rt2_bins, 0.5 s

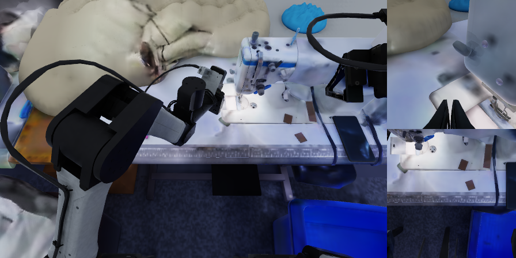R 275 -270 317, 45 2 -89, 2 -100 -1, 98. L 497 -76 75, 80 -54 -25, -56 -83 2, 6. Camera 48 2 571, 51 1 -86, 1 -100 0

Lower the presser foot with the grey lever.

0 128 128 128 128 128 128 0 149 116 143 123 123 102 255
